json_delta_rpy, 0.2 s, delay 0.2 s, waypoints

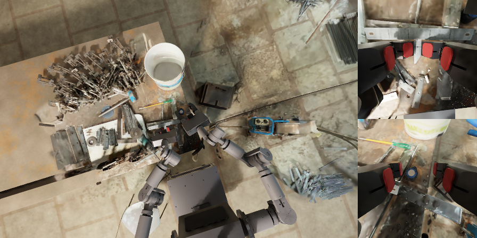R 764 -93 40, 63 16 -76, 24 -97 0, 106. L 662 98 -4, 35 -4 -94, -11 -99 0, 2. Camera 576 4 1420, 9 -3 -100, -30 -96 0

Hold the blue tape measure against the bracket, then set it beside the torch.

{"right": {"position": {"x": -0.7, "y": 0.1, "z": 0.4}, "rotation": {"roll": 0.0, "pitch": 0.1, "yaw": -0.1}}, "left": {"position": {"x": -1.8, "y": 11.0, "z": 30.0}, "rotation": {"roll": 0.4, "pitch": -0.9, "yaw": -0.1}, "grip": 0.01}}
